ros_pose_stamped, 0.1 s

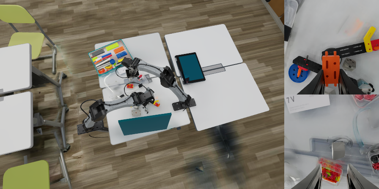R 334 -9 68, 4 21 -98, 2 -98 -21, 37. L 113 -79 90, 29 -31 -91, -83 -56 -7, 23. Camera -166 31 1160, 28 -9 -96, -23 -97 2
right_pose: {position: {x: 0.3338, y: -0.0090, z: 0.0676}, orientation: {x: -0.994, y: -0.005, z: -0.022, w: 0.105}}
right_gripper: {position: 0.0374}
left_pose: {position: {x: 0.1134, y: -0.0790, z: 0.0901}, orientation: {x: 0.859, y: -0.465, z: 0.205, w: 0.068}}
left_gripper: {position: 0.0225}

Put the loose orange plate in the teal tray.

right_pose: {position: {x: 0.3118, y: -0.0241, z: 0.0733}, orientation: {x: -0.996, y: -0.037, z: -0.009, w: 0.086}}
right_gripper: {position: 0.0381}
left_pose: {position: {x: 0.1548, y: 0.0117, z: 0.1050}, orientation: {x: 0.890, y: -0.389, z: 0.232, w: 0.058}}
left_gripper: {position: 0.0183}
